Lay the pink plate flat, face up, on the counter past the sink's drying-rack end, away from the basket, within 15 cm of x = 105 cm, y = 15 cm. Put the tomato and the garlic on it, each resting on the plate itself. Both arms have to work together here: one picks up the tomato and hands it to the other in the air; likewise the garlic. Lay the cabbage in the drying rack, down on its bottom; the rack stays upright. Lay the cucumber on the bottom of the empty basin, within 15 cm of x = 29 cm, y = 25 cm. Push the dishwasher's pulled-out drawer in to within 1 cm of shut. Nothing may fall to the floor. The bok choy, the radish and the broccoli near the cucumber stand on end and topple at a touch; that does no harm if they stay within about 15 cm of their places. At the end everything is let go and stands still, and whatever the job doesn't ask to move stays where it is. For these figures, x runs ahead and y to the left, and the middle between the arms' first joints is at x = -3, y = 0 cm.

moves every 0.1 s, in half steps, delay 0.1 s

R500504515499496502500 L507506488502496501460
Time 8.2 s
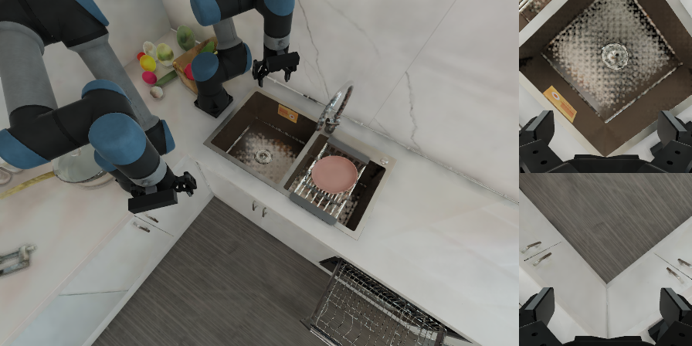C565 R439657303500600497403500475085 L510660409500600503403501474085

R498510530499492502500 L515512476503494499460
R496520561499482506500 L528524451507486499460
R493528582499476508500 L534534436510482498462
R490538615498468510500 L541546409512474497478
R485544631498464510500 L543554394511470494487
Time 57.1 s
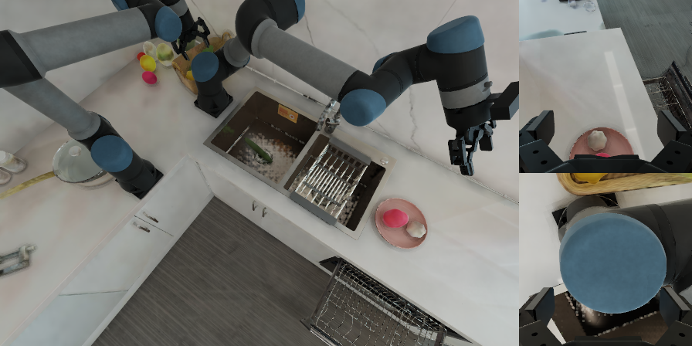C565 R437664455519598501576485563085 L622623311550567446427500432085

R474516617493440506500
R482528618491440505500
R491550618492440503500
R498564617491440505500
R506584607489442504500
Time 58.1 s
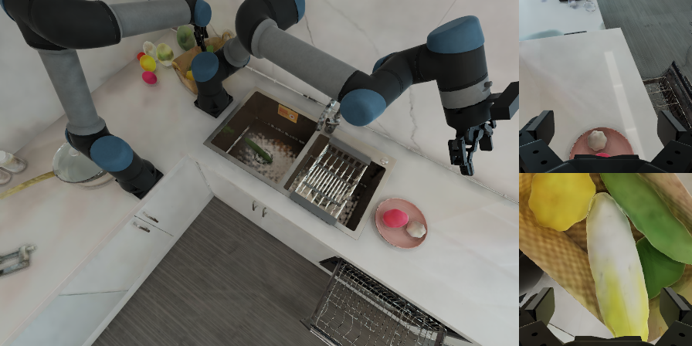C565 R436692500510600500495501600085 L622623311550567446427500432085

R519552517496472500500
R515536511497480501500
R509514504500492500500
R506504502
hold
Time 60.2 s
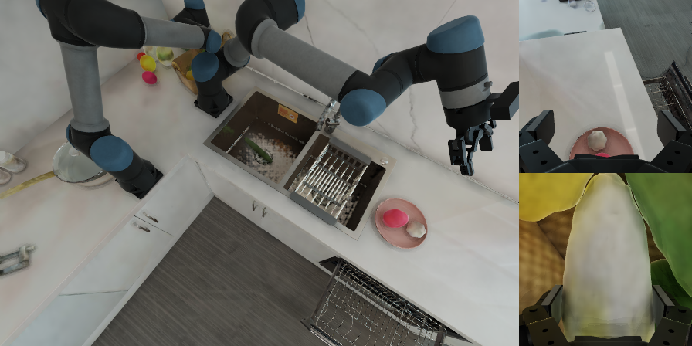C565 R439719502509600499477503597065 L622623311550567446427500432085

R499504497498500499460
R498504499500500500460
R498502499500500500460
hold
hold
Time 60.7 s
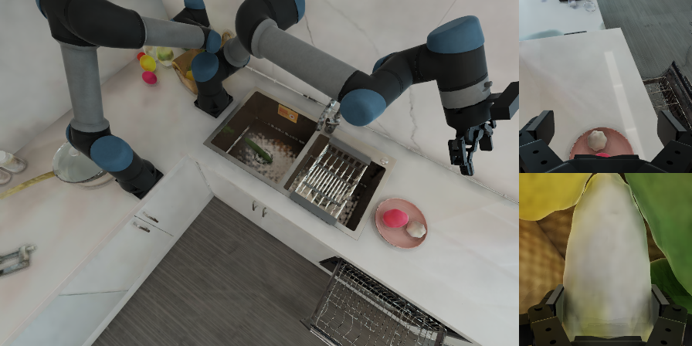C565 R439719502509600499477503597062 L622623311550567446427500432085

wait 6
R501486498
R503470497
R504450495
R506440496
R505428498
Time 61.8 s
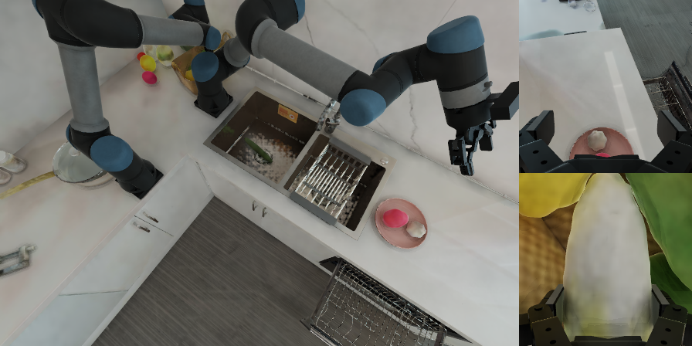C565 R440714501509600499477503597062 L622623311550567446427500432085

R507422499
R503402499
R499386497503502499490
R484372482506510501490
R471372466511516500490
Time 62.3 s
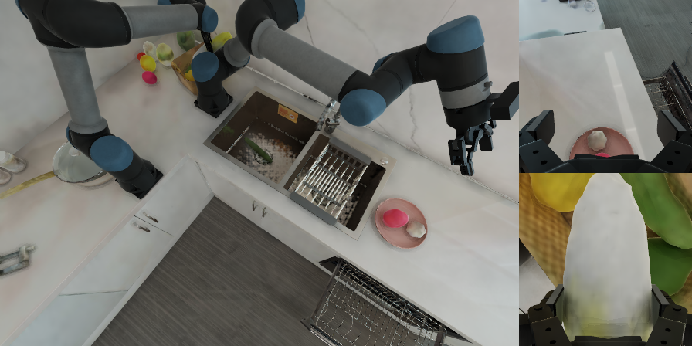C565 R439695500509600499478503598062 L622623311550567446427500432085

R474370439514526502490
R483372423516530503490
R504380404517536505490
R515390398517536505490
R532404385517538505490
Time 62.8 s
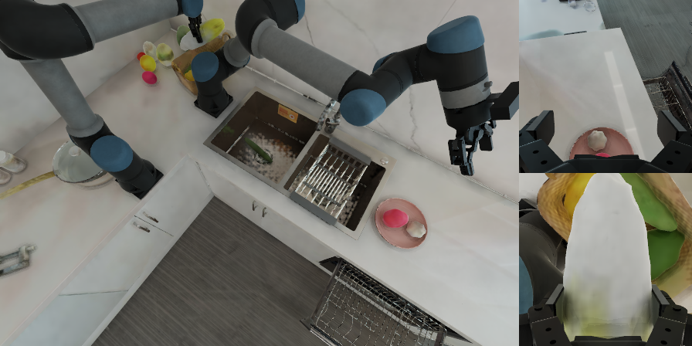C565 R436667485507599508500492600062 L622623311550567446427500432085

R536414381517540505490
R543432370517542505490
R543444368517544505490
R546466361515544504490
R546478361516546503490
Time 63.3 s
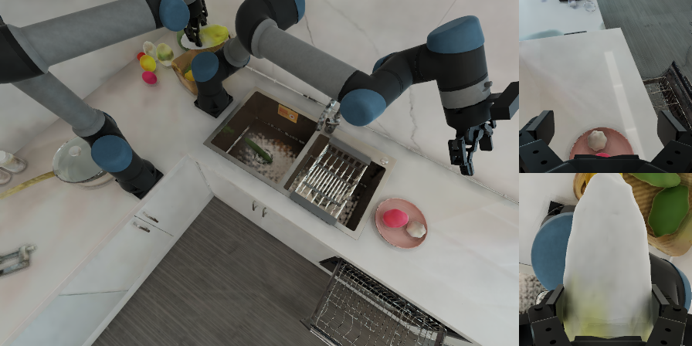C565 R445651457507598519532479593062 L622623311550567446427500432085

R549502360514548502490
R550514363514550502490
R555536367514548502490
R558546370514548502490
R566558381512548503490
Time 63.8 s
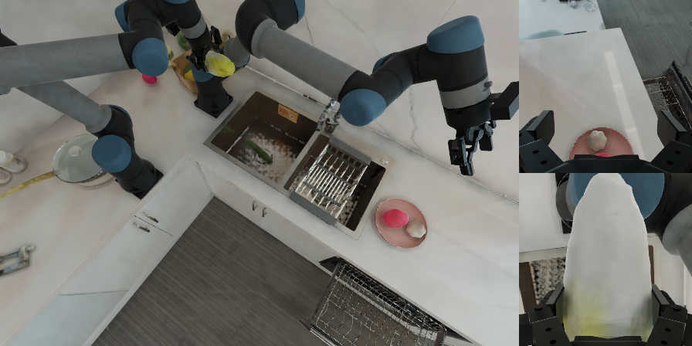C565 R457655425514595526564471571062 L622623311550567446427500432085

R572562387511548505490
R581568398510544507490
R587572403509542508490
R596574413510538513490
R601574417510536513490
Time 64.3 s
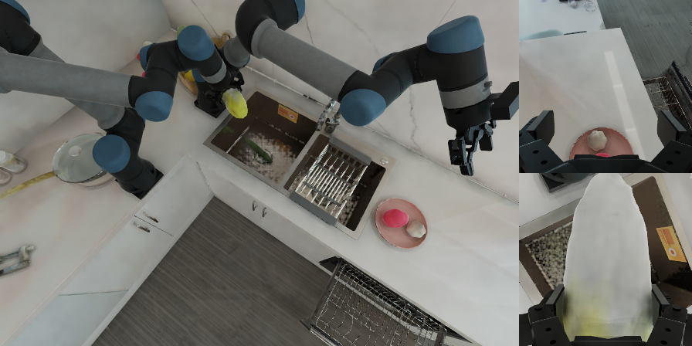C565 R474670401519594528586471542062 L622623311550567446427500432085

R607572424512534514490
R611570428510534513490
R616568432510532513490
R618566433510530513490
R622562435510528513490
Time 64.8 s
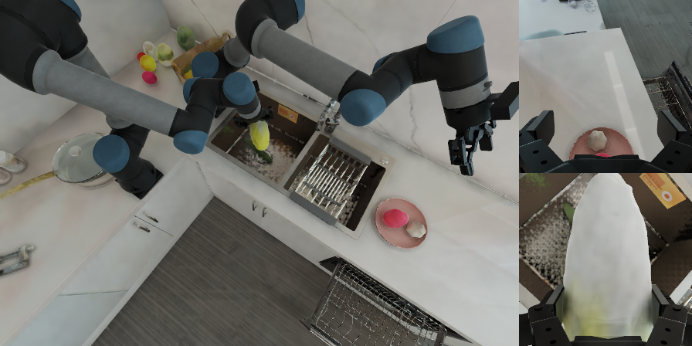C565 R499687384516594531596479516062 L622623311550567446427500432085

R624560438510528513490
R628558440510530513490
R628556440511530511490
R630554440509530510490
R629552442509528510490
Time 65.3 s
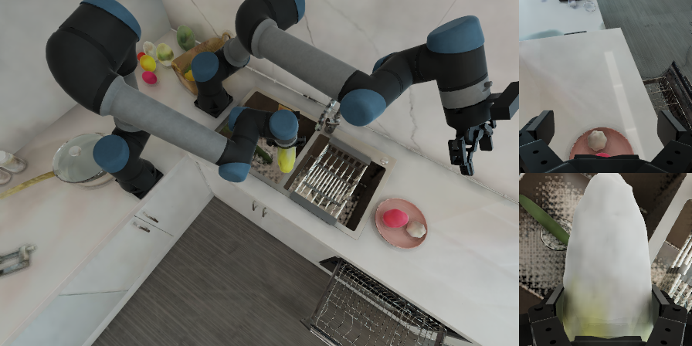C565 R527701370514593535599489492062 L622623311550567446427500432085

R632554446509530510490
R632554446509530510490
R632560450507530509490
R631562454504530511490
R618566463504530511490
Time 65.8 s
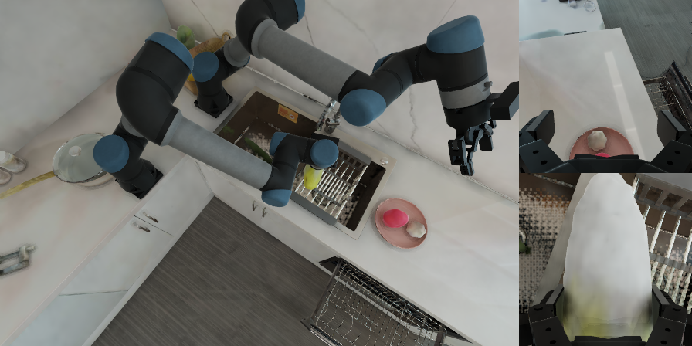C565 R557714358514592537595498469062 L622623311550567446427500432085

R605566469502528510490
R571570481502520505490
R547572487501514503490
R519576497501506503490
R512578498
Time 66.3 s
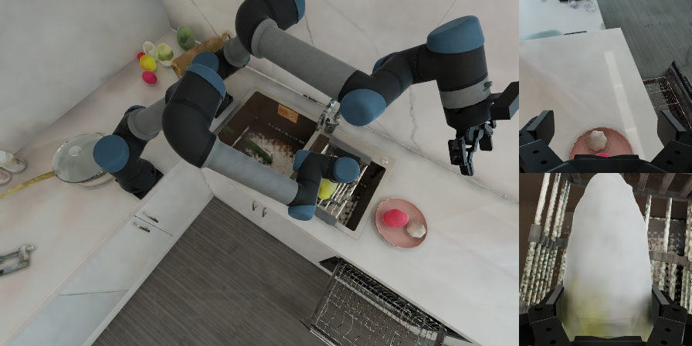C565 R574730353516592536588503453062 L622623311550567446427500432085

R504566500
R504552500
R502534501
R500528500
R500516500
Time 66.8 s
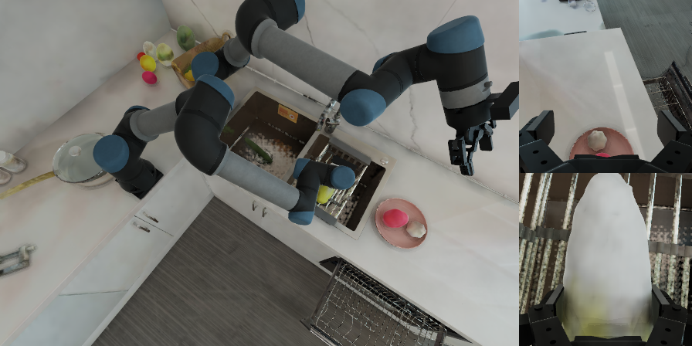C565 R575743353515592536588504453062 L622623311550567446427500432085

R500508500
R502502501500500500523
R502500501500500500523
R502500501500500500523
R500500500500500500516
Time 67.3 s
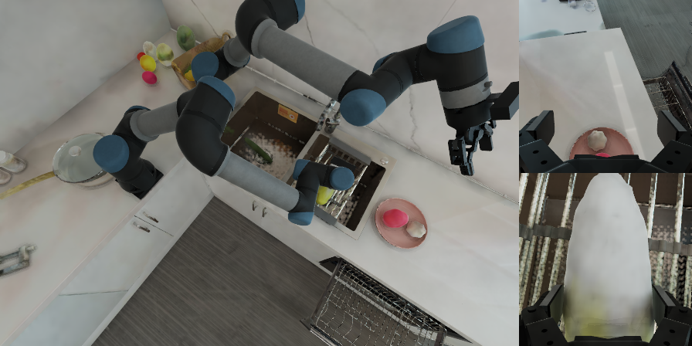C565 R575744353515592536588504453075 L622623311550567446427500432085

hold
hold
hold
hold
R498482495
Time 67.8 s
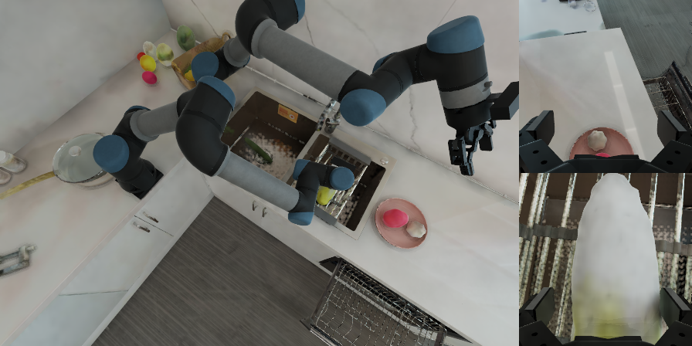C565 R575744353515592536588504453085 L622623311550567446427500432085

R496466489
R493442480
R491432475499500497500
R490428457498498495500
R488434441499498493500
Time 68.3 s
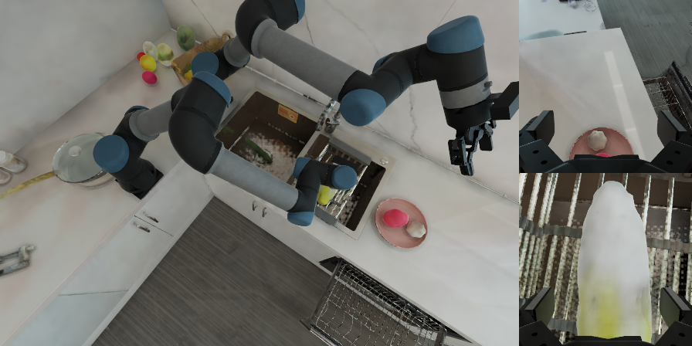C565 R574735349516592536588504453085 L622623311550567446427500432085

R488446406497496488500
R485456383496494485500
R483466362494492482500
R483470358495492481500
R482476355494492478460
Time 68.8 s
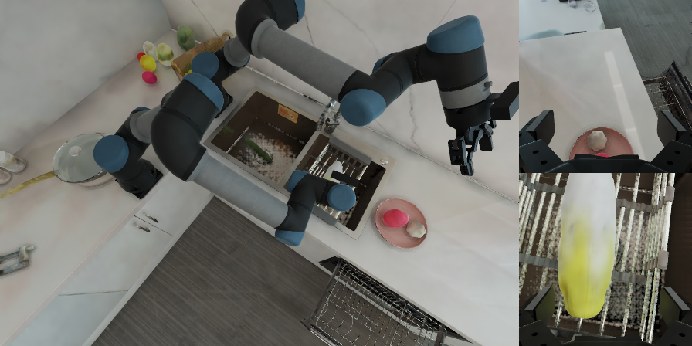C565 R571726326523591534590494457085 L622623311550567446427500432085

R483480356494492478460
R484488354493492480460
R484494354493492480460
R482506353492492479460
R482514355492490477460
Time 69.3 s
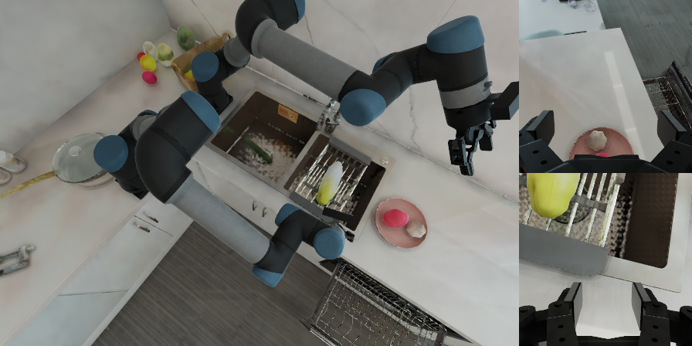C565 R567723293535588532590477463034 L622623311550567446427500432085

R483528358492490479473
R484534360492488479488
R483544362492490479500
R483550362490488478500
R481558366490488478500
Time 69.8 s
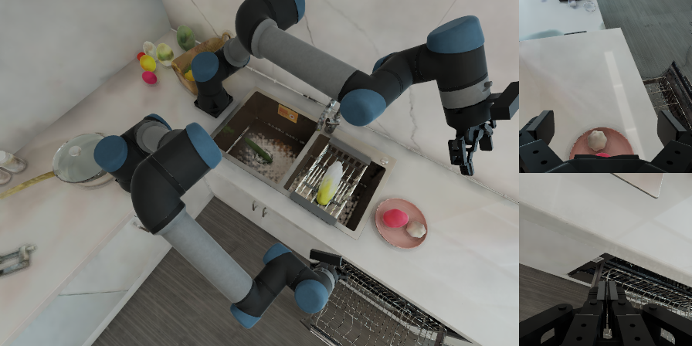C565 R563731261547583530587460473001 L622623311550567446427500432085

R481560368489488480499
R477562371490488478499
R475562370488490477499
R471562370487490475499
R468560371487492475499
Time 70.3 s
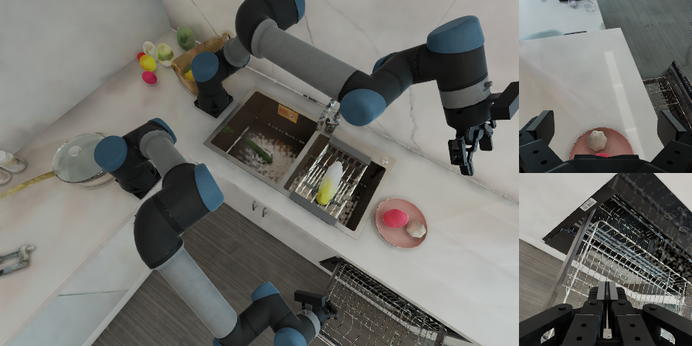C565 R558745232558576528581444485001 L622623311550567446427500432085

R464562371487490475499
R463562373485492474499
R460572381483490473499
R461582388481492472499
R468602412481490472499
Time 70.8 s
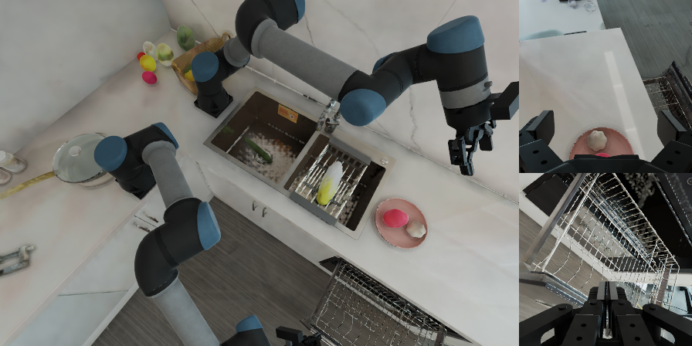C565 R550760204571566524568427497001 L622623311550567446427500432085

R475616431481490472499
R486616468484488476499
R492608488487490479499
R499578506492492488499
R499556506495496491499
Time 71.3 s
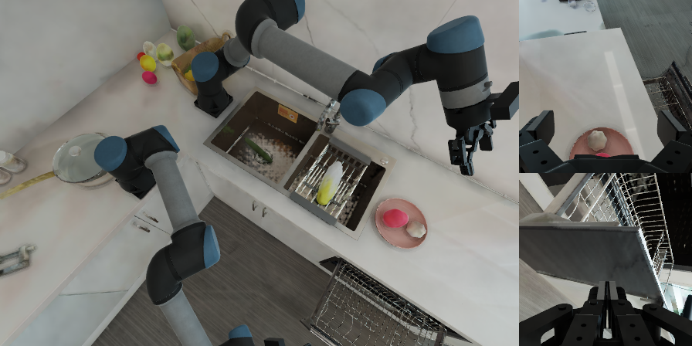C565 R547784194581555523553416512001 L622623311550567446427500432085

R498524504
R499510502
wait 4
R503498503
R507498509
R510498513
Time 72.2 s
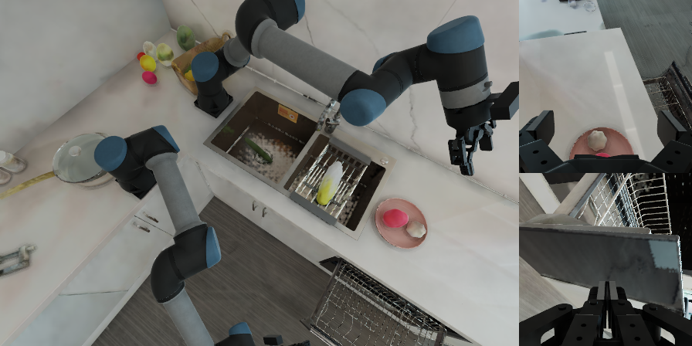C565 R547789195582553523551415514001 L622623311550567446427500432085

R512496514
R512496512
R512494514
R512494514
R512496514
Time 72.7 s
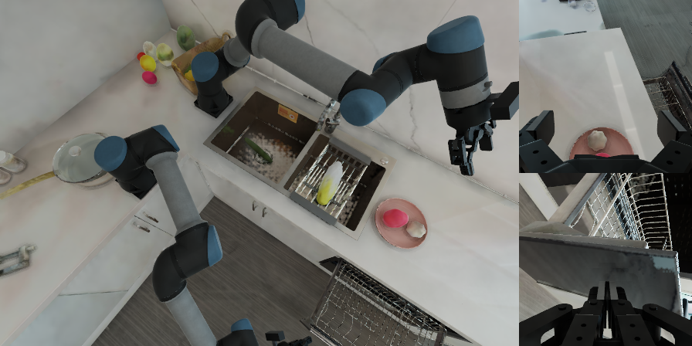C565 R549790198582553523551415514001 L622623311550567446427500432085

R513496514
R513494514
R519496526
R527494533
R543494558
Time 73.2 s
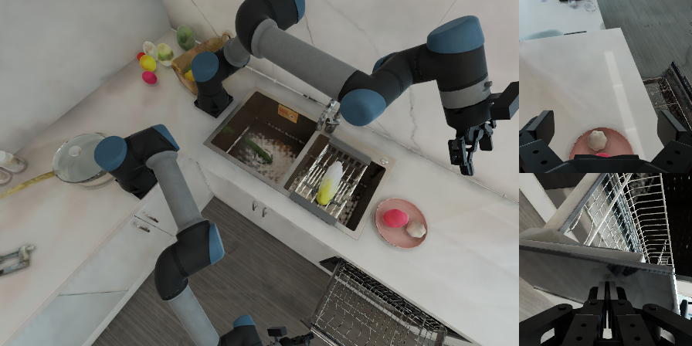C565 R551790202582553523551415514001 L622623311550567446427500432085

R552494572
R565494591
R572494601
R577494609
R578494612
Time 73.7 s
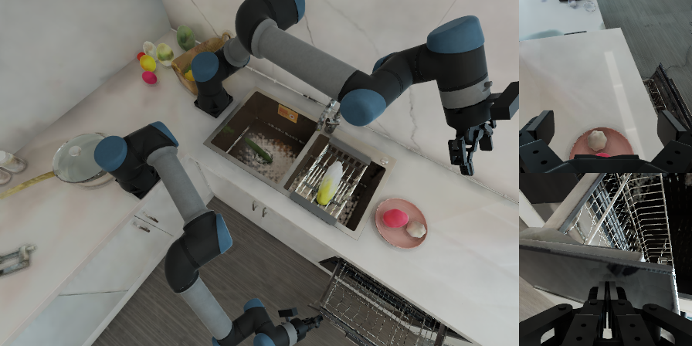C565 R563790219582553523551415514001 L622623311550567446427500432085

R578494612
R576494611
R576498611
R574500612
R573502610
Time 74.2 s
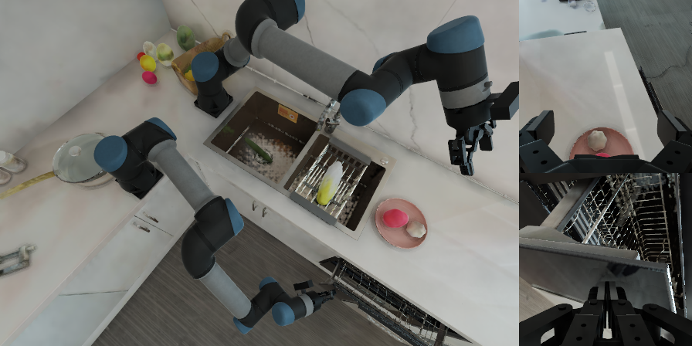C565 R580789243582553523551415514001 L622623311550567446427500432085

R568502605
R558502588
R548502575
R534502554
R524504541
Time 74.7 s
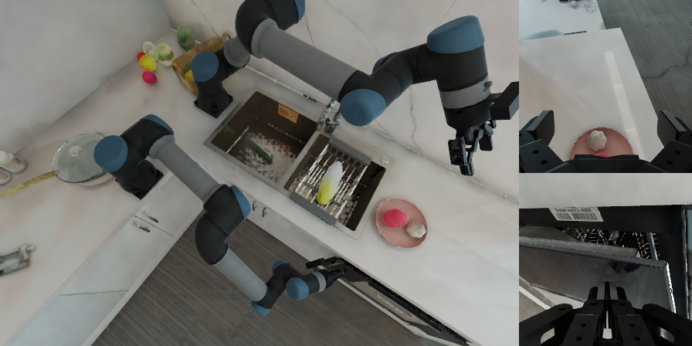C565 R594789263582553523551415514001 L622623311550567446427500432085

R511504520
R504504511
R501502503
R501504503
hold
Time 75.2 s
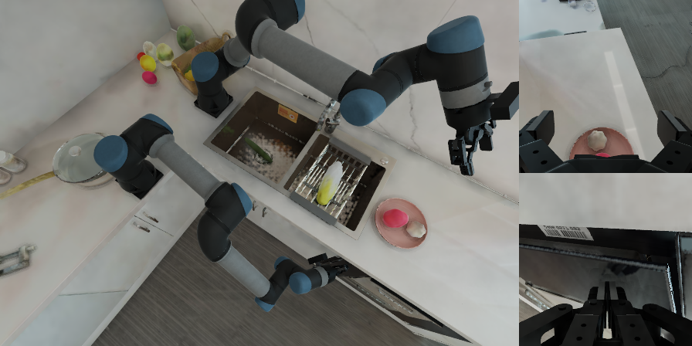C565 R596789266582553523551415514001 L622623311550567446427500432085

R499504502
R499502502
R501500503
R503498503
R503498503
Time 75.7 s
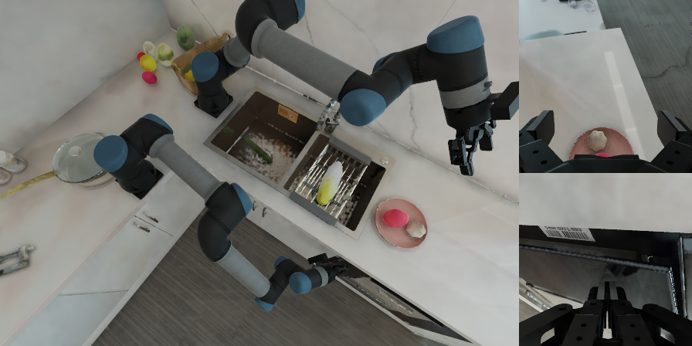C565 R596789267582553523551415514001 L622623311550567446427500432085

R503498503
R503498503
R502498505
R504498506
R504498506
R505498504
R503498503
R503498503
R502500505
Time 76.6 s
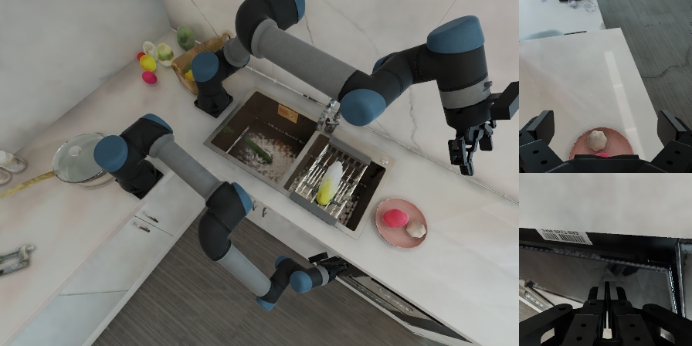C565 R596789267582553523551415514001 L622623311550567446427500432085

R502500505
R503500503
R503500503
R503500503
R500500504
R500500504
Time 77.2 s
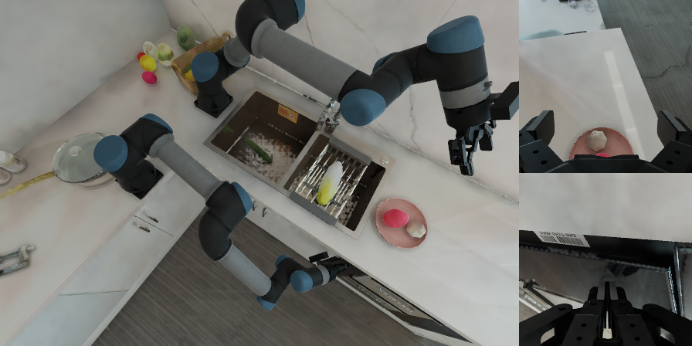C565 R597789268582553523551415514001 L622623311550567446427500432085

R503500503
R503498503
R503498503
hold
hold
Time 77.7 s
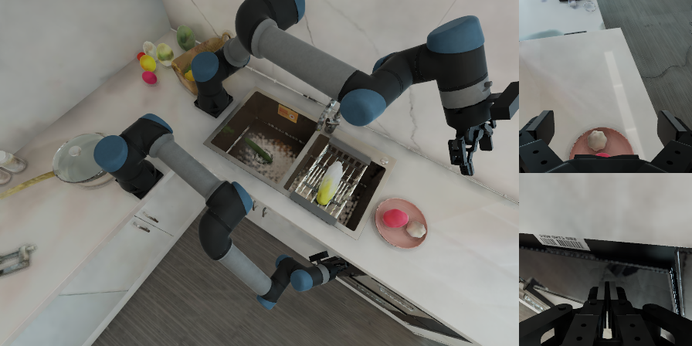C565 R597789269582553523551415514001 L622623311550567446427500432085

R501498503
R503498503
R503498503
R500500500
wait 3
R489498491
R477498482
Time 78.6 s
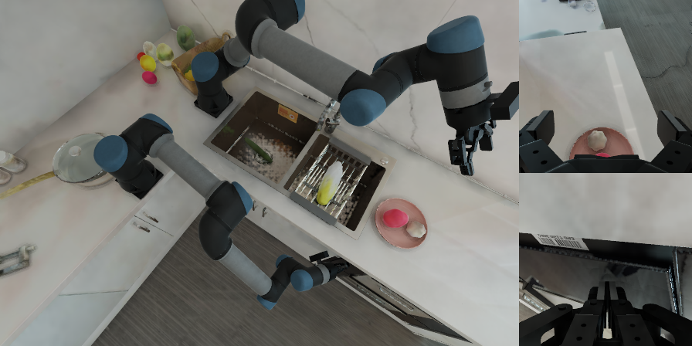C565 R597789268582553523551415514001 L622623311550567446427500432085

R456492461
R440488446
R432484436498502499540
R433482434498502499540
R449484447498500499540
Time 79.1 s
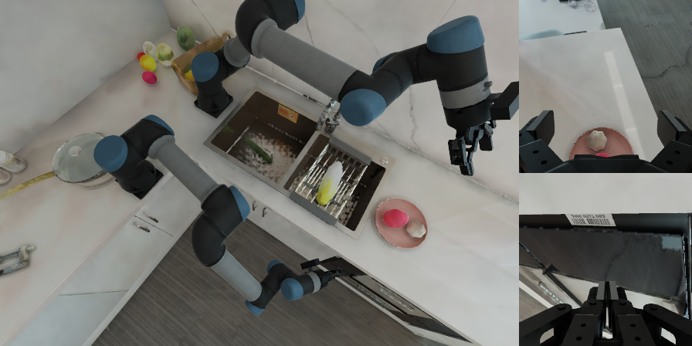C565 R586789260582553523551415514009 L622623311550567446427500432085

R461486459500500500540
R482490477500500500540
R491490485500502500540
R499492491498500499533
R499492491498500499521
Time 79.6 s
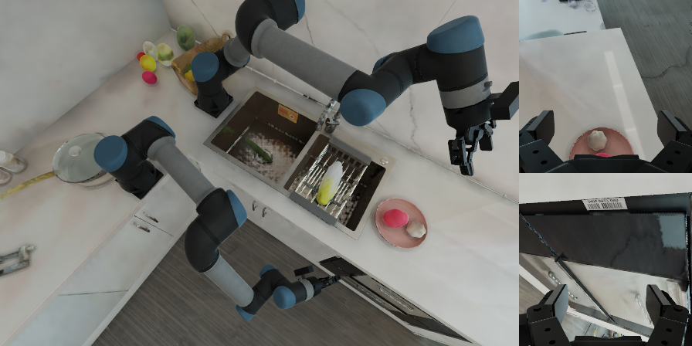C565 R580788255581553523552415513070 L622623311550567446427500432085

R501492492498500499509
R501494494
R501494494
R500496496
hold
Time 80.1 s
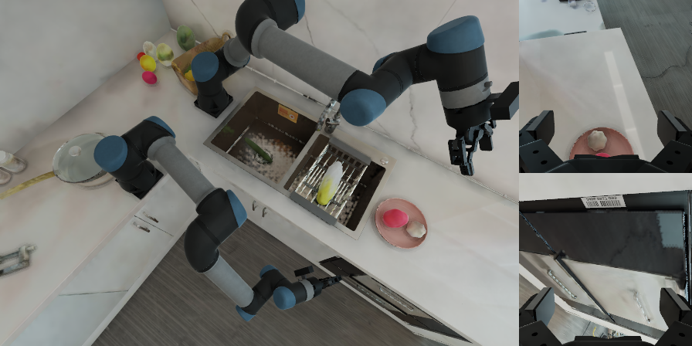C565 R580787254582553523551415514085 L622623311550567446427500432085

hold
hold
hold
hold
hold
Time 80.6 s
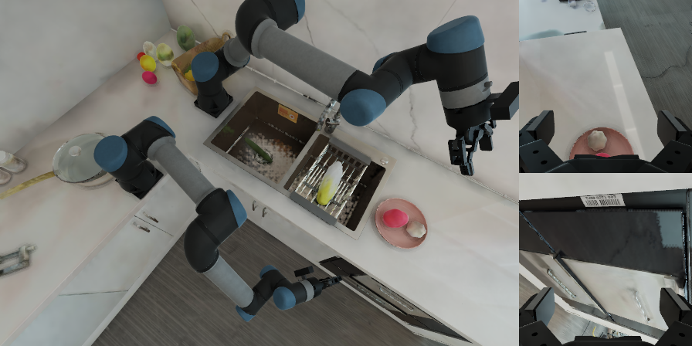C565 R580787254582553523551415514085 L622623311550567446427500432085

hold
hold
hold
hold
hold
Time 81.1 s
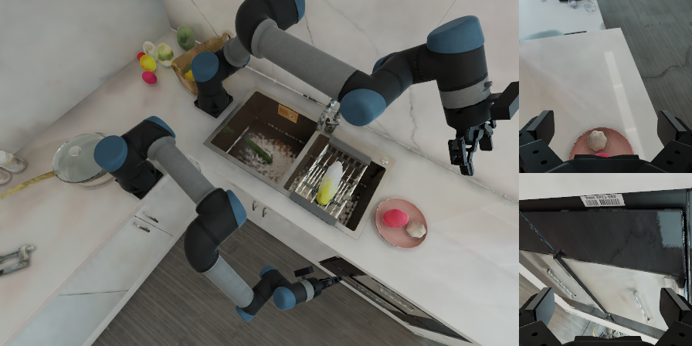C565 R580787254582553523551415514085 L622623311550567446427500432085

hold
hold
hold
hold
hold
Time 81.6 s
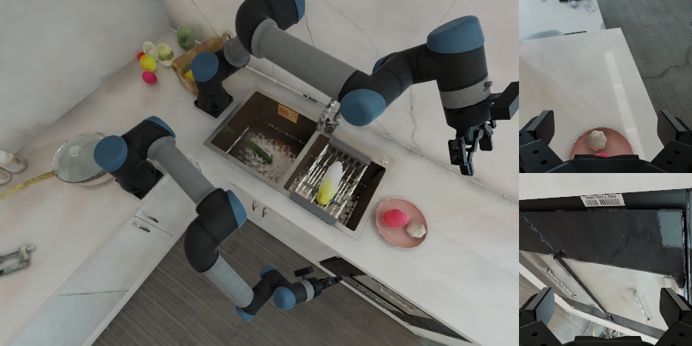C565 R580787254582553523551415514085 L622623311550567446427500432085

done
